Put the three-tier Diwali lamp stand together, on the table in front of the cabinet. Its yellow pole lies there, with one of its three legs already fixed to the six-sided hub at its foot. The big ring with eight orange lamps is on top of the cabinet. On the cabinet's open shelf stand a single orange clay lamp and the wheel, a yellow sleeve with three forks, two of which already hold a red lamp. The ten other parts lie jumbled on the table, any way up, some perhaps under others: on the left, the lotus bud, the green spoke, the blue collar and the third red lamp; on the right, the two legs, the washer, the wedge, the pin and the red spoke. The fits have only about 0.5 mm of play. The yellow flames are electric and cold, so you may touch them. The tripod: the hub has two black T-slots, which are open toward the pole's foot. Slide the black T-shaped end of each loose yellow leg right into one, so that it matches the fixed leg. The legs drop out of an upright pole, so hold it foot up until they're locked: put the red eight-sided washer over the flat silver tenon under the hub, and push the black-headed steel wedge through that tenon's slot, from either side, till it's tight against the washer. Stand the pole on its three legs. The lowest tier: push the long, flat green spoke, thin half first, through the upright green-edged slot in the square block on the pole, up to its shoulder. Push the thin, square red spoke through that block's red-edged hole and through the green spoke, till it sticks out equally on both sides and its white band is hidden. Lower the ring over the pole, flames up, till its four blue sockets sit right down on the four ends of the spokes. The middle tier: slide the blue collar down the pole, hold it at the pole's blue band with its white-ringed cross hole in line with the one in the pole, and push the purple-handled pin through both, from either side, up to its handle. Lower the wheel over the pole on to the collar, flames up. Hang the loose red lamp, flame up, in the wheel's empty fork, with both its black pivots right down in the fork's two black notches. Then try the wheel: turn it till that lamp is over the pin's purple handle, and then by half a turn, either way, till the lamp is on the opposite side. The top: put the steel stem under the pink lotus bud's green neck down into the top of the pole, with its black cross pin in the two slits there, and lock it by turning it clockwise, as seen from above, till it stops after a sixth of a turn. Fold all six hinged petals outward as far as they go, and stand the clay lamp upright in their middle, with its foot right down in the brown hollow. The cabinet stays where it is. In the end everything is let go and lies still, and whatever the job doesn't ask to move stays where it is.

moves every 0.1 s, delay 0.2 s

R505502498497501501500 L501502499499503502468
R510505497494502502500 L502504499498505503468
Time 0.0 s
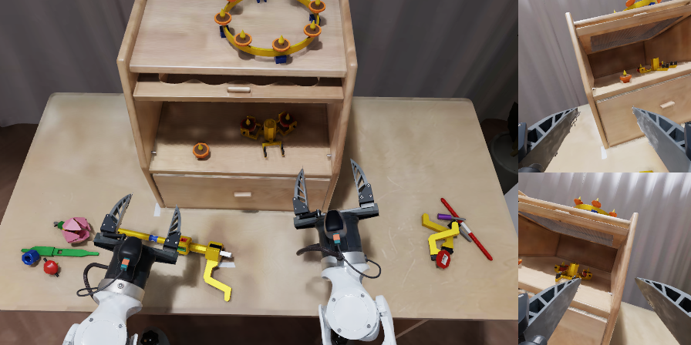C559 R531661353487485598595471508088e546670208 L450677339516507598596523483088e431666196

R519507493490505504500 L502506498496509506482
R526510490486507505500 L504508498495513508500
R529510489484507505500 L503508498495514509500
R530510489484507505500 L504509497494514509500
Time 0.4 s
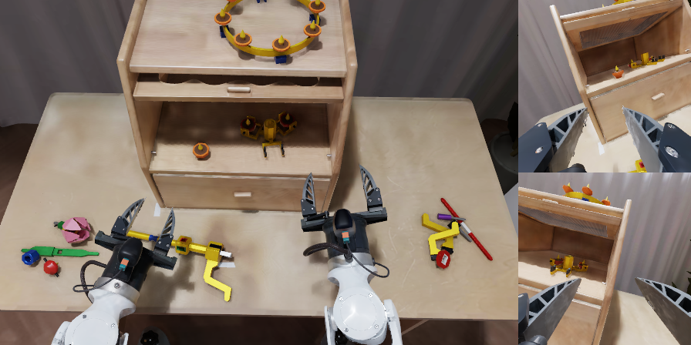C559 R537665351493498600597476507088e546669206 L451680338526513596591528471057e425665198

R531508489485507505500 L503510497494514510500
R531509489485507506500 L503510498494514510500
R531508489485507506500 L503511498494514509500
R530507490485508505500 L504510497494514509500
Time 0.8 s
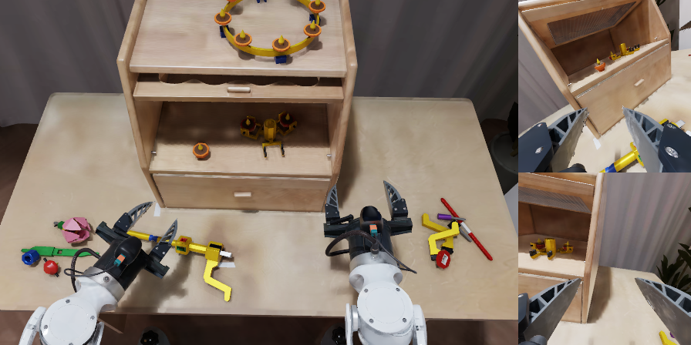C559 R550671347502523597599485502088e545669204 L453684336544526586578536449057e413663202

R531507491485508505500 L504511497494514510500
R530507491485507506500 L505511497494515509500
R531507491485507505500 L504511497494515509500
R532512488486507504500 L503511498494514509500
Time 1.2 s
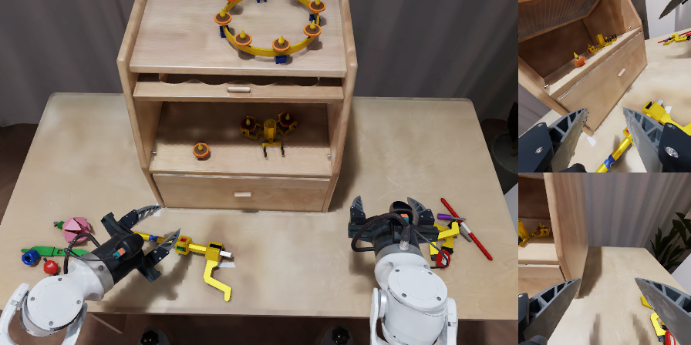C559 R562677342509547588600493493088e546670209 L456689334557540572560540431057e403661210

R520504495490505503500 L502507499496508505500
R524512490483505503500e605460512 L502507499496508506500
R531518485477507504500e599453520 L505511496494513508500
R541522481473509505500e588449525 L504510498494515509500
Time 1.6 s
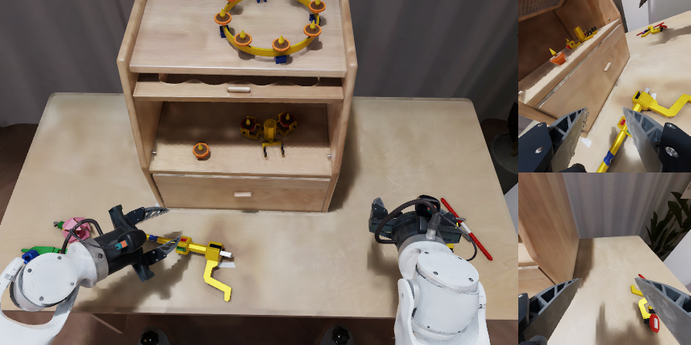C559 R570677340511556582599499487088e562667214 L457693333563552558542540419057e397658220

R547523478471510505500e576449529 L504512497494515510500
R551522477470511506500e563450530 L503511497495514510500
R552519477471511506500e552452530 L504511497494514509500
R551515480474511505500e544452528 L504512497494514509500
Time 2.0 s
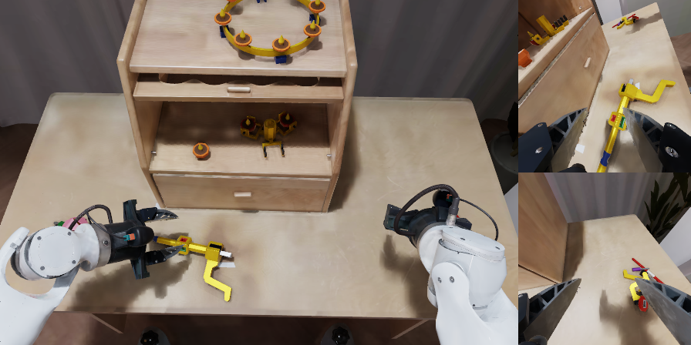C559 R579684336511574566598503480088e585656220 L459697331566565538518536408057e393655231

R545510485479510504500e535454524 L503510498495513508500
R530505493488506501500 L503507498496509505500
R518506495492504501500 L502506499497507505500
R514507495492503502500e514473510 L502506498497507505500
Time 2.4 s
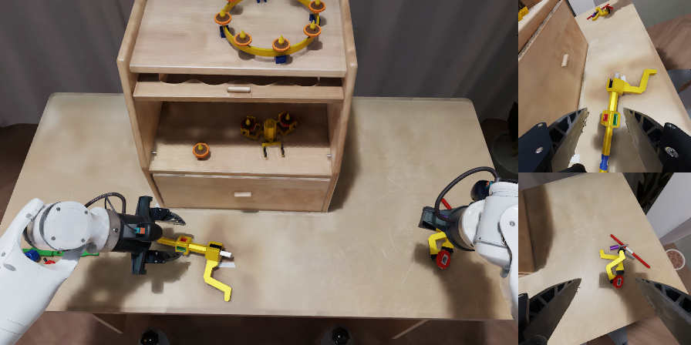C559 R594689329511592538594502467088e600639229 L461701330563575520496529404057e393653242

R515505496493503502500e515469509 L503504499498506504500
R514504496494503501500 L502504499498505503500
R509504496495502501500 L502504499498504502500e497492511
R506502498497501500500e506483505 L501503500e495491509
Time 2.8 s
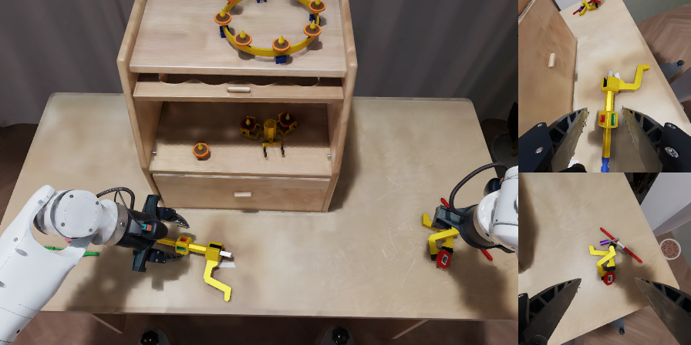C559 R600692328510596528593502463088e605630233 L461703329560579511485525404057e394652248

R506501499497501500500e507480505 L499503500499502502500
R508502497496501500500 L501502499498503502500
R508503497497502501500 L501502500499504502500
R507503498497502501500 L501503500499503502500
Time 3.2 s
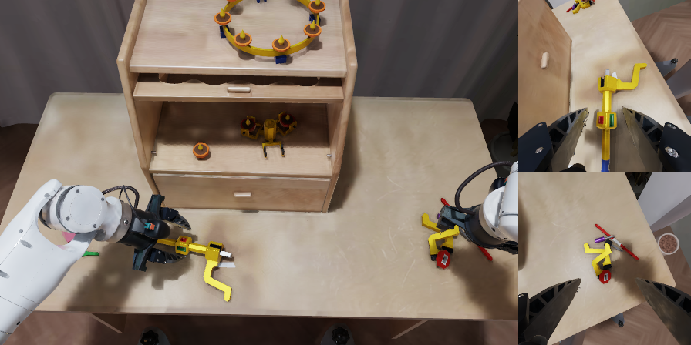C559 R602693327509597522592501461088e607624236 L462704329559581507481522404057e394650251

R504502498e503490504 Le496493506
Re503489502 Le495494503
R502499499 L498501500
hold
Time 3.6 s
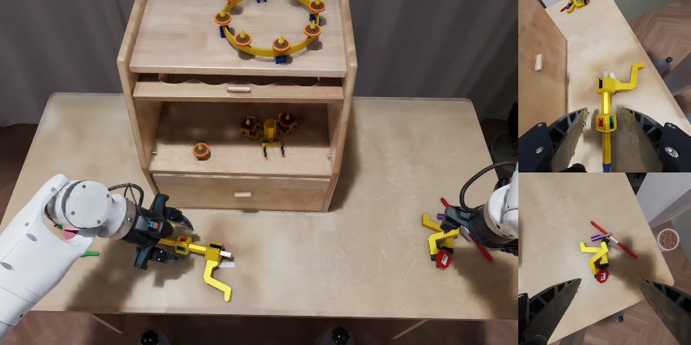C559 R604693326508598519591500459088e607623237 L462705329557582504477521405057e394649253

hold
hold
hold
L502503500500500500475
L504506500500500500475
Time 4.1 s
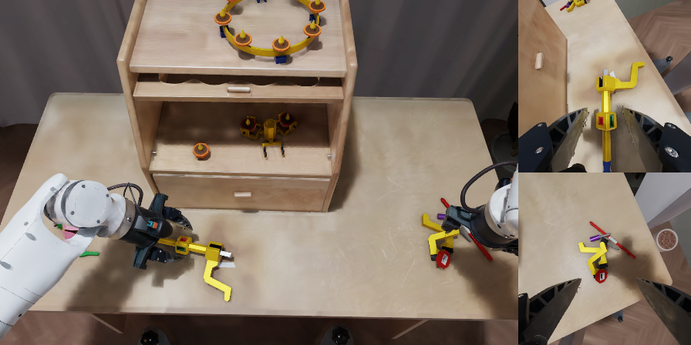C559 R605693326508598519591500459088e607622237 L462705329557582504477521405057e394649254

L509512500500500500487
L512516500
L508511499
L506509500e500498502
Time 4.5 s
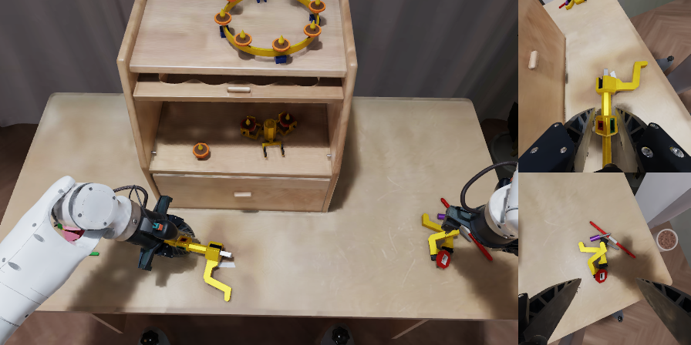C559 R605693326508598519591500459088e607622237 L465708329557582504477521405032e395649254

L506510501e500498503
L505509500500499500500
L504504501
L504504500
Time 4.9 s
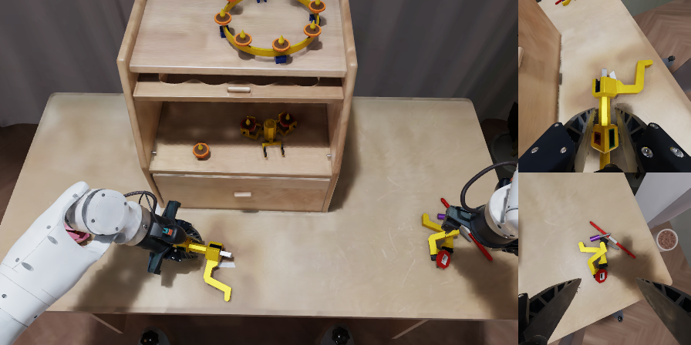C559 R605693326508598519591500459088e607622237 L467712329557582504478521405031e396650255

L504506500
L504507500
L503505500
L503504500
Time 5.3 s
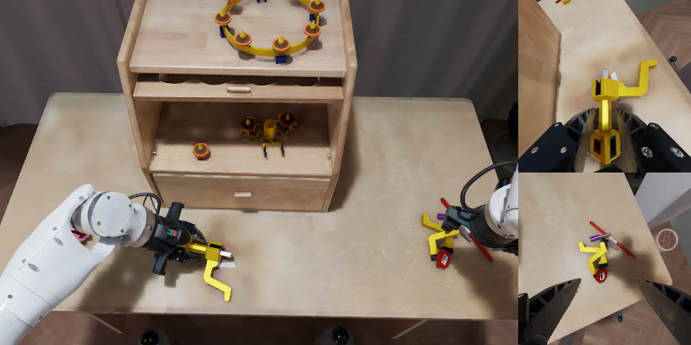C559 R605693326508598519591500459088e607622237 L469714329557582505478521405031e397651255

L503504501
L502503500
hold
hold
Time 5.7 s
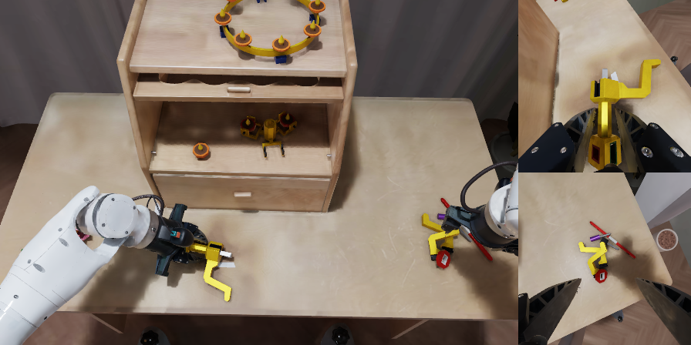C559 R605693326508598519591500459088e607622237 L470716329557582505478520405031e398652256

hold
L500500501501500500469
L500500500501500500469
L500500500500501500483
L500500500500501500483
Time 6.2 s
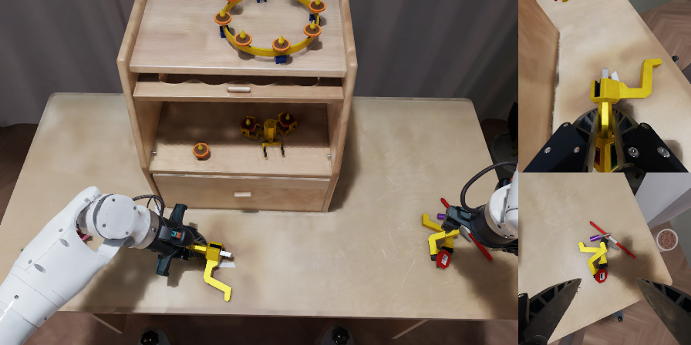C559 R605693326508598519591500459088e607622237 L470716329557582505479521405018e399652256

L500500500500500500483
hold
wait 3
R500501501500497500460 L500495499
R500501501500493500460 L500490498
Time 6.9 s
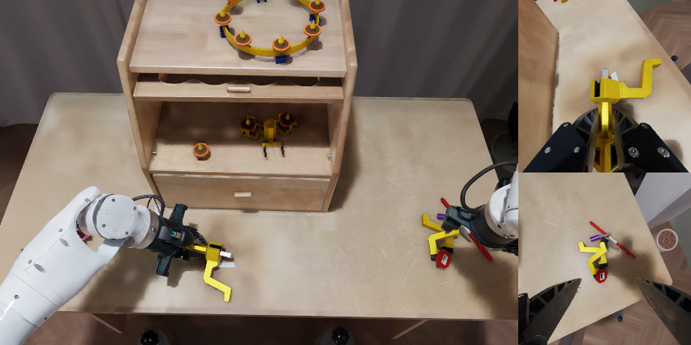C559 R605693326508598519591500459088e607622237 L470716329557582505478521405018e398652255

R500502502499488500472 L501480497
R500503503499484500490e506470506 L501472497
R502503502499483499500 L506470497499498496490
R505503500498482499500 L512470498498496493490
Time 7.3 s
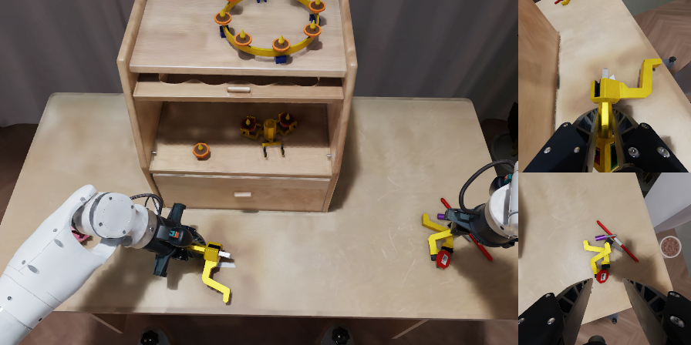C559 R603694327505598520596501472047e608619238 L470712327557582504478520405018e397651255

R504503500498480499500e502468508 L517474496497494488490
R505503501498477499500e500468512 L521476496495493484490
R506503500498474499500e499471511 L522478497494492484490
R508503499497472499500e499477510 L523477498495491484490
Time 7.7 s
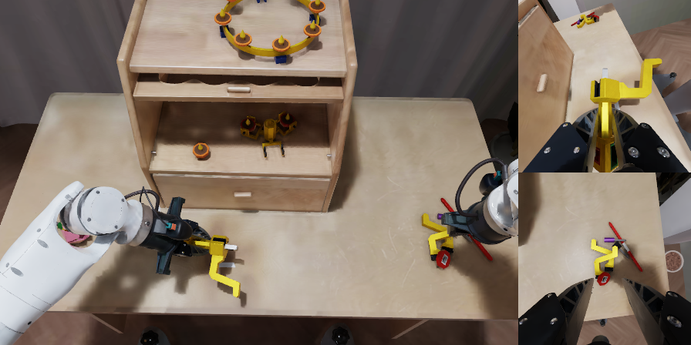C559 R602695329501598521600500491045e609608241 L475701326567574505488518402018e395651252

R508502498497471499500e498483510 L523477496495491483490
R507501499497474499500e498489509 L523477496495491483490
R505502501498478499500 L523477497495492483490
R502502503499482499500 L523476497495492483490
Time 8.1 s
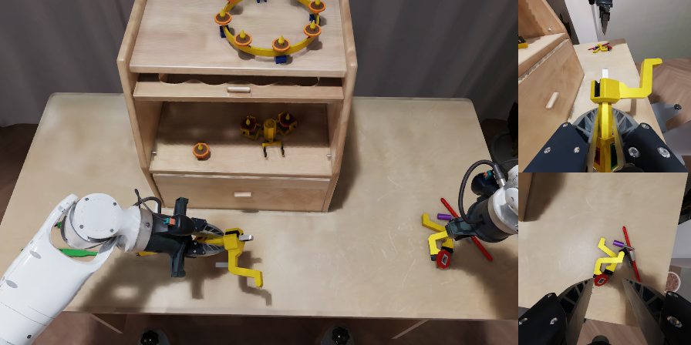C559 R603696330495598519597500525045e609602245 L485692324582557510505511401018e398655247

R501503503499482499500 L522476497494491483490
R501502505499482500500 L523476496494491483490
R502502504499482500500 L523476496495492483490
R502502504500482499500 L522475496495492483490
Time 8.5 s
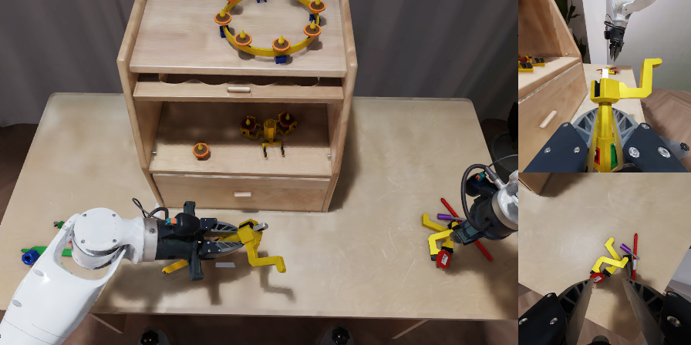C559 R603697331490598515585500553045e608600249 L494684323591537517519499402018e403661239

R502503504499483499500 L521477496495492484490
R501502504499485500500 L519479496496493486490
R502502503500490499500 L513484497497495490490
R502503502500489499500 L509487499498497492490
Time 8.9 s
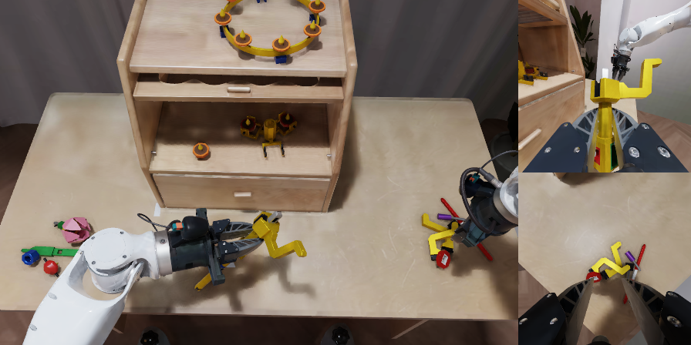C559 R603698333486598511568501573045e606599253 L503676321595517527529486405018e410666232

R500503503499483500500 L509487499499497492490
R501503504499482499500 L506491500500498495490
R502503504499483499500 L502495500
R501504503499482499500 L500495501
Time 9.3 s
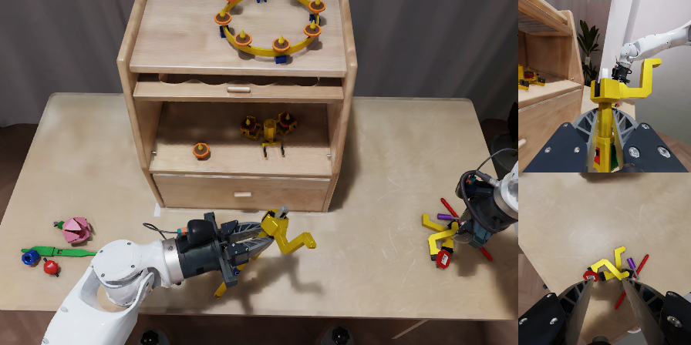C559 R603699334484598508550501586045e604599257 L507672320595508531532479408018e414668228

R502504504499482499500 L500495501
R501504503499482499500 L500496501
R502504503499482499500 L500497500
R501504503499482500500 L500497500
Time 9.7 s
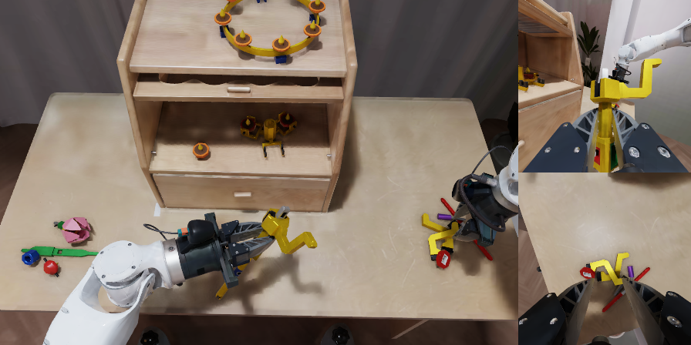C559 R602700336483599503525502597045e602599263 L507671320595507532532479408018e415668227

R502503504499483499500
R502503503499483499500
R501503504499483499500e493508510
R501503503499488499500e495508507
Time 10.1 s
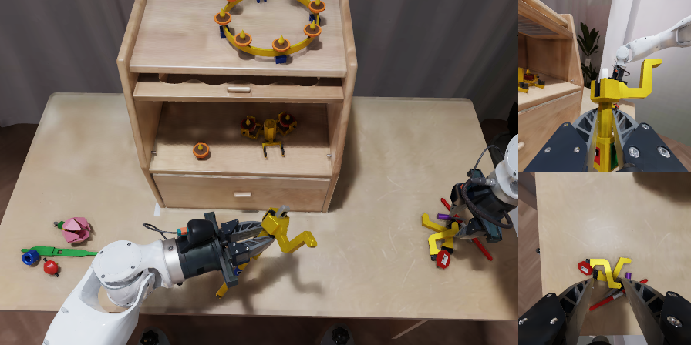C559 R602701337483599497498502600045e598600268 L507671320595507532532479408018e415668227

R498502504500492501500
R500501502500496500500
hold
hold
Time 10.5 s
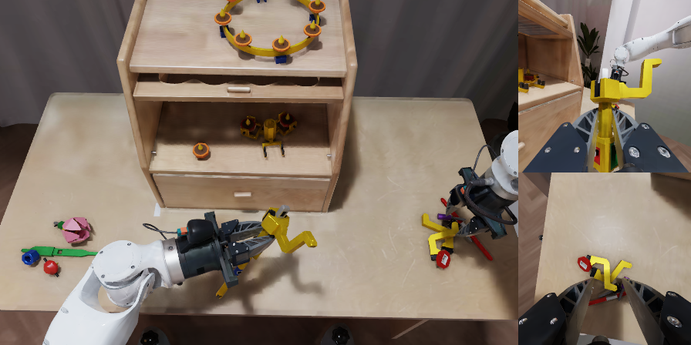C559 R603702338484599494481503598045e596602270 L507671320595507532532479408018e415668227

hold
R499504500501500500475
R498508500501500500475
R497515498500500499486
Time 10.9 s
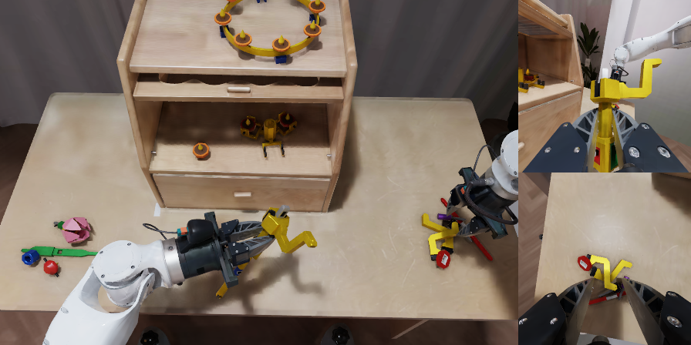C559 R603702338485599494481503598040e596602271 L507670320595507532532479408018e415668227

R497519498
R497514498500500499500
R499511499
R498511499
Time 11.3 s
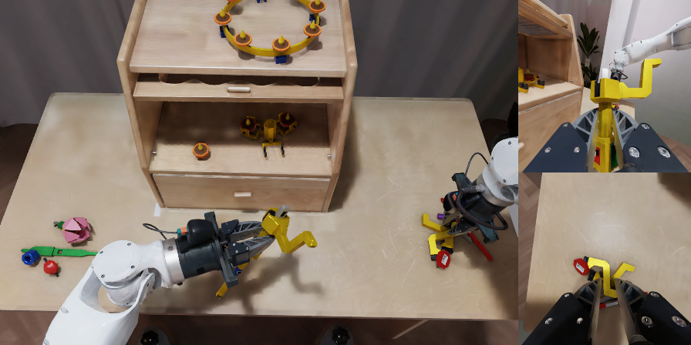C559 R601707338486599494481503598020e596604271 L507670320595507532532479408018e415668227

R498512499
R500507499
R500506500
R500507500
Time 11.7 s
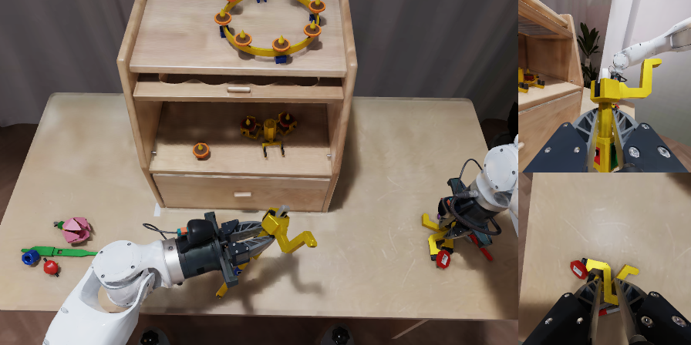C559 R601711337486599494481503598020e595605272 L507670320595507532532479408018e415668227

R499508499
R499506500
R499505500
R499505500
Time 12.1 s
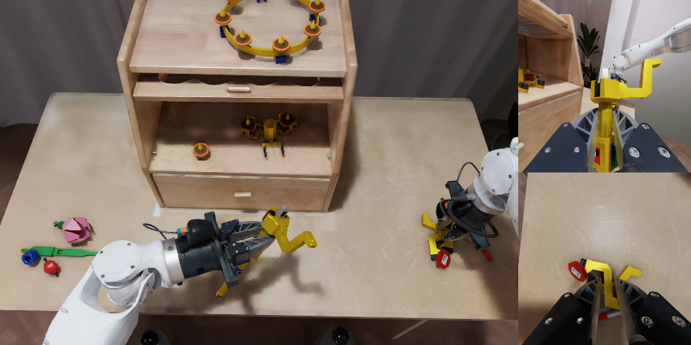C559 R601714337486599494481503598020e594607273 L507670320595507532532479408018e415668227

R499504500
R500502500
hold
hold
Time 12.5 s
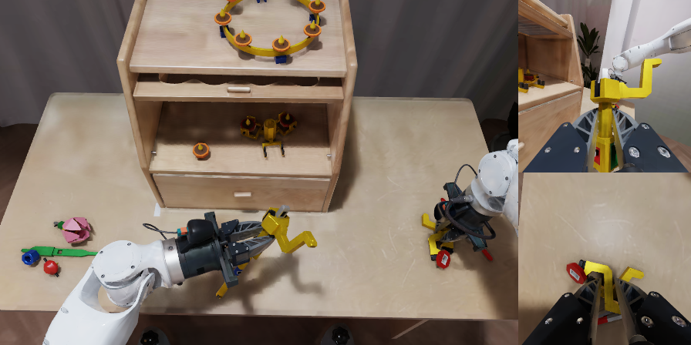C559 R600715337486599494481503598020e594607273 L507670320595507532532479408018e415668227

R500501501501500500480
R500501501501500500480
R500500499500500500488
R500500499500500500487
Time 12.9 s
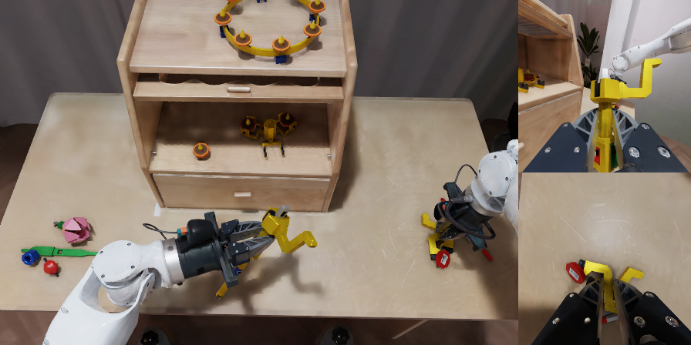C559 R600715337486599495481502598013e594607273 L507670320595507532532479408018e415668227

R500500500500500500487
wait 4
R498500501
R495500502
R490499504
R485499506
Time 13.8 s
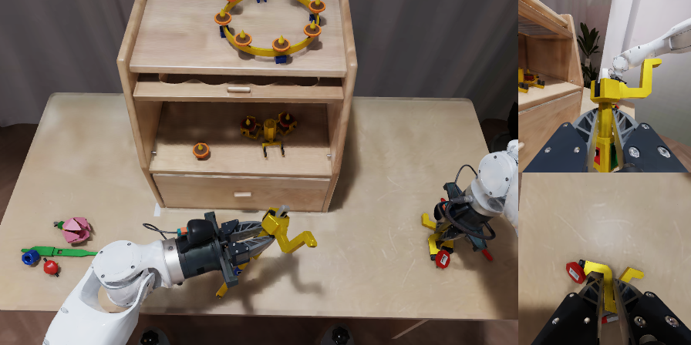C559 R600715337486599495481502598013e594607273 L507670320595507532532479408018e415668227

R485494506
R488489505
R489480503502500500490
R490475499503500499490
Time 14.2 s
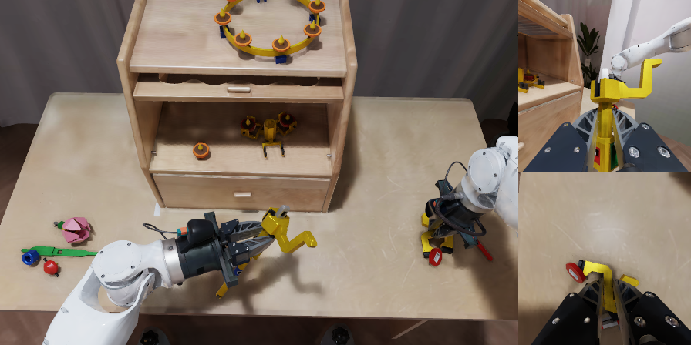C559 R596714339487599495481503598013e594606273 L507670320595507532532479408018e415668227

R476471494508498499490
R462470489513497498490
R451467487515496499490
R448464488516495499490
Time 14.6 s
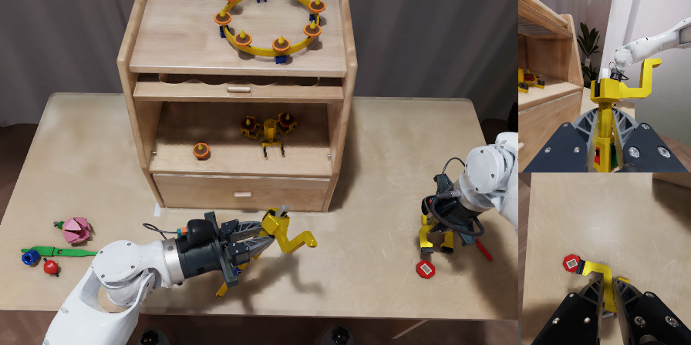C559 R590705337490599503481495598013e600600265 L507670320595507532532479408018e415668227

R452458493516493499490e514504461
R454454495515492499490e510506467
R460451501514492499490
R464450503513491498490
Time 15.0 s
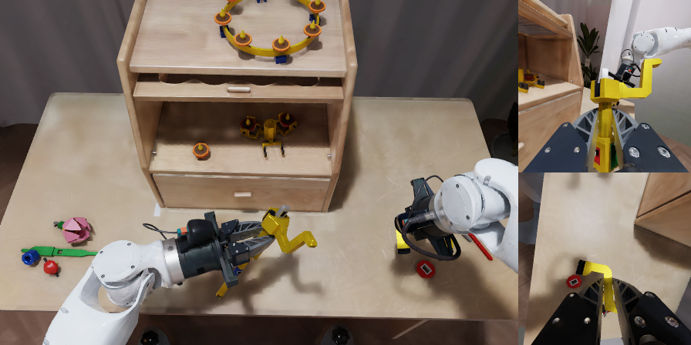C559 R573690333493597525474474593013e608598248 L507670320595507532532479408018e415668227

R468447508513490496490
R468447509512488495490
R469448511511487494490
R467450511510486493490
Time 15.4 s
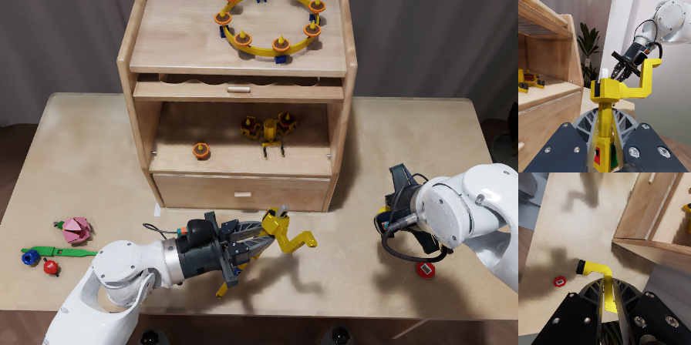C559 R559670334493591541461460583013e609598243 L507670320595507532532479408018e415668227

R465455510510486492490
R463460508509485490490
R464471504507486490490
R465478502506488491490e489491525
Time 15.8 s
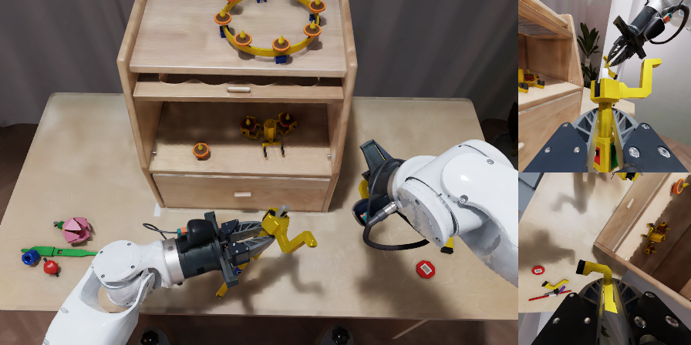C559 R546652338494586551441455567013e607594248 L507670320595507532532479408018e415668227

R473485501505491492490e491495521
R470490499504491493490
R467493497504490491490
R471493497504491492490
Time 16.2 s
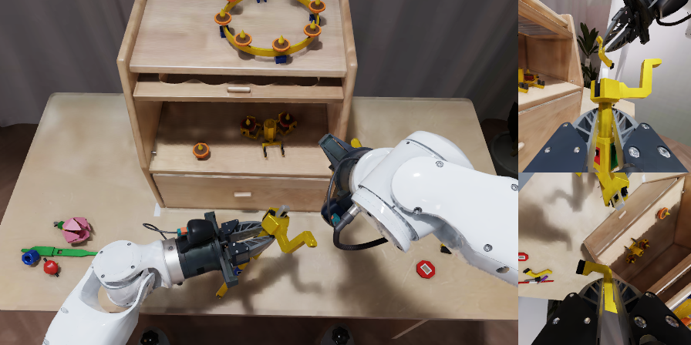C559 R533644339496582557426459553013e603589258 L507670320595507532532479408018e415668227

R471495496504492492490
R467497496505492490490
R467499494504491491490
R468501493503492491490
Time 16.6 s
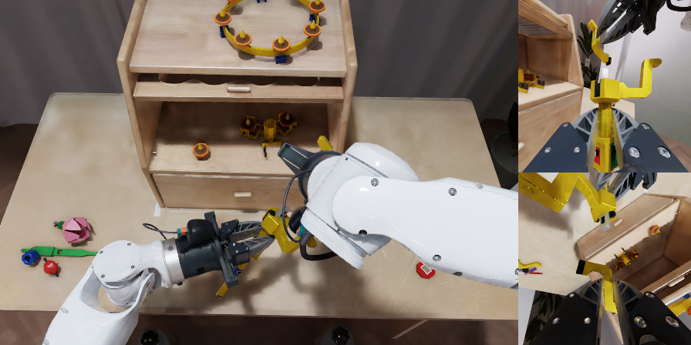C559 R520642338499578562415466541013e595583268 L507670320595507532532479408018e415668227

R470502494504493491490e467477522
R473502495503493492490e468476517
R482501497503495494490
R485502498502497496490
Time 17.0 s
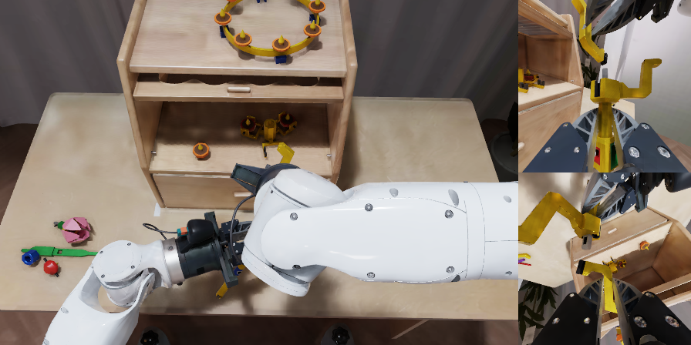C559 R507643335501575566408476530013e583576278 L507670320595507532532479408018e415668227

R488504497501498497490
R490504497501498497490e481484504
R492504497501499497490e482482501
R494500500502499498490
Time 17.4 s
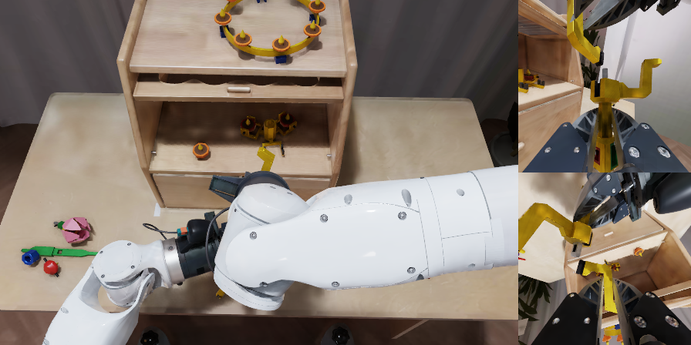C559 R501645333502574568405480525013e575572282 L507670320595507532532479408018e415668227

R494501499501499499490
R495501499
R497503498501499499490e490490499
R498504497e490489498
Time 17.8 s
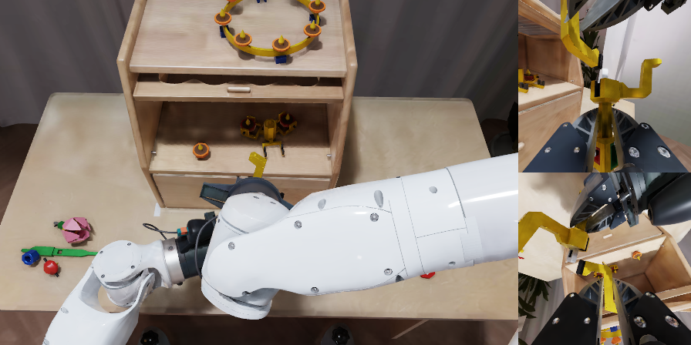C559 R498646333503573569404482523013e570568283 L507670320595507532532479408018e415668227

R499502498
hold
hold
hold
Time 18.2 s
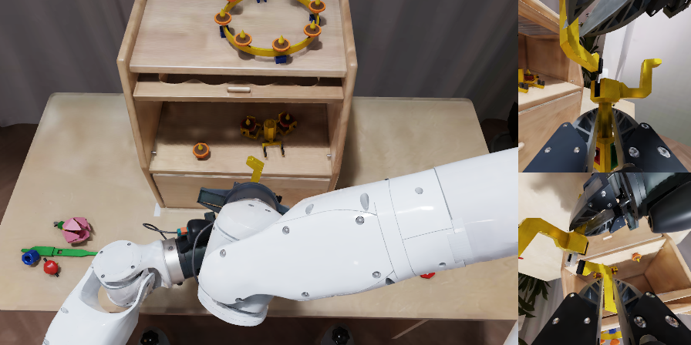C559 R498647332503572569404483523013e567565282 L507670320595507532532479408018e415668227

hold
R501501498497498502490
R502502496495497504490
R502503497497498503490
R499504497
R499503498
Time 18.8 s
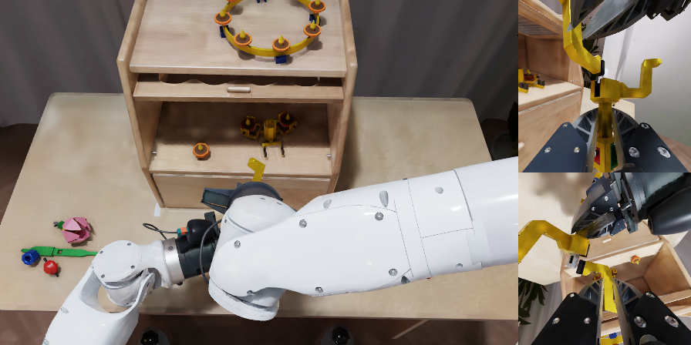C559 R498648331499575566404481521013e571567281 L507670320595507532532479408018e415668227

hold
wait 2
R499502500499500500490
R499502500
R498503500
